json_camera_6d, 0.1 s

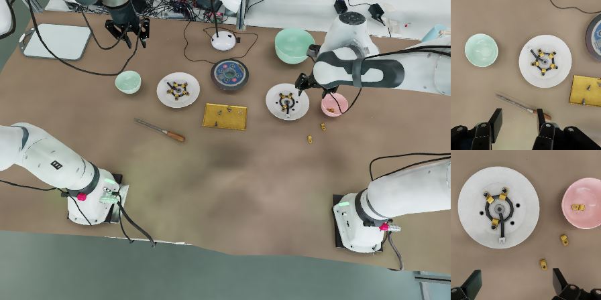R 339 -215 1009, -1 41 91, 99 12 -4, 88. L -307 -368 884, 2 38 92, 100 -4 -1, 46. Camera 1044, 1 -40 -92
{"right": {"position": [0.339, -0.215, 1.009], "rotation": [0.129, -0.905, 0.405, 0.992, 0.123, -0.040], "gripper": 0.088}, "left": {"position": [-0.307, -0.368, 0.884], "rotation": [-0.036, -0.923, 0.382, 0.999, -0.042, -0.008], "gripper": 0.046}}

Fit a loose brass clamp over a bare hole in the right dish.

{"right": {"position": [0.339, -0.215, 1.009], "rotation": [0.130, -0.906, 0.403, 0.991, 0.124, -0.041], "gripper": 0.088}, "left": {"position": [-0.310, -0.364, 0.875], "rotation": [0.079, -0.914, 0.398, 0.997, 0.079, -0.016], "gripper": 0.045}}
